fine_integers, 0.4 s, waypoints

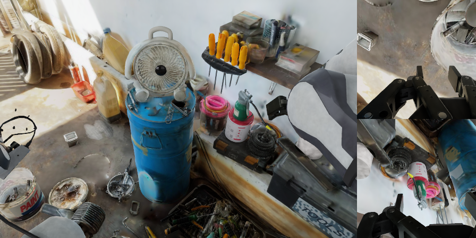R 351 -300 739, 49 3 -87, -2 100 2, 88. L 578 672 287, 44 10 -89, -79 52 -33, 42. Camera -110 5 1150, 74 -4 -67, -3 -100 2
35074,-30048,73879,-239,26246,349,8840,57750,67181,28701,-13427,23269,-1841,4184

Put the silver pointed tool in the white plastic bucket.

35076,-30049,73882,-238,26244,349,8840,56789,55212,39393,-12518,24239,-1470,4132
